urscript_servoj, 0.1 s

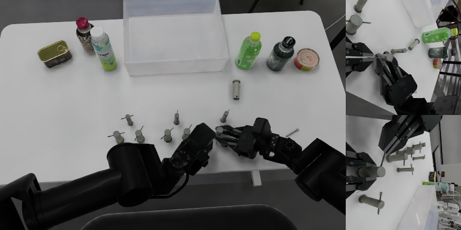R joints -22 -47 64 -73 -36 -18 27, 413 -131 25, 38 82 -43, 91 -42 0, 19. L joints -28 27 -72 -105 51 34 31, 372 -88 59, 55 -54 -64, -70 -72 0, 3. Camera 143 11 846, 38 0 -93, 1 -100 0
servoj([-0.3919, -0.8195, 1.1207, -1.2819, -0.6302, -0.3125, 0.4711]) # right
rq_move(208) # right
servoj([-0.4965, 0.4662, -1.2567, -1.8319, 0.8900, 0.5864, 0.5388]) # left
rq_move(247) # left

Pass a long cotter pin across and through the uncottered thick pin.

rq_move(255) # right
servoj([-0.5051, 0.4465, -1.2543, -1.8101, 0.8915, 0.5909, 0.5345]) # left
rq_move(255) # left
